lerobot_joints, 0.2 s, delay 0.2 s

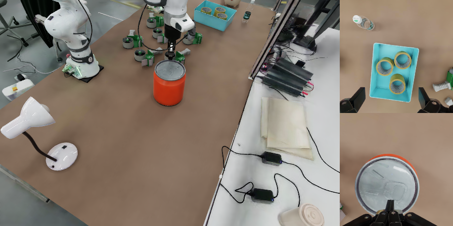R joints 4 1 2 -114 0 115 -16, 551 -461 298, 0 0 -100, 39 -92 0, 0. L joints 9 10 -7 -80 2 89 -1, 599 562 452, -1 0 -100, 6 -100 -1, 88. Camera 850 -1141 863, -22 54 -81, 89 45 6
{"right_j1.pos": 4.5, "right_j2.pos": 1.3, "right_j3.pos": 2.2, "right_j4.pos": -114.1, "right_j5.pos": 0.0, "right_j6.pos": 114.7, "right_j7.pos": -15.7, "right_grip.pos": 0, "left_j1.pos": 8.6, "left_j2.pos": 9.6, "left_j3.pos": -7.1, "left_j4.pos": -80.0, "left_j5.pos": 2.1, "left_j6.pos": 88.6, "left_j7.pos": -0.7, "left_grip.pos": 100}

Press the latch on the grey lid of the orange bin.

{"right_j1.pos": 5.0, "right_j2.pos": 2.2, "right_j3.pos": 2.7, "right_j4.pos": -115.8, "right_j5.pos": -0.1, "right_j6.pos": 117.2, "right_j7.pos": -17.9, "right_grip.pos": 0, "left_j1.pos": 8.6, "left_j2.pos": 9.6, "left_j3.pos": -7.1, "left_j4.pos": -80.0, "left_j5.pos": 2.1, "left_j6.pos": 88.6, "left_j7.pos": -0.7, "left_grip.pos": 100}
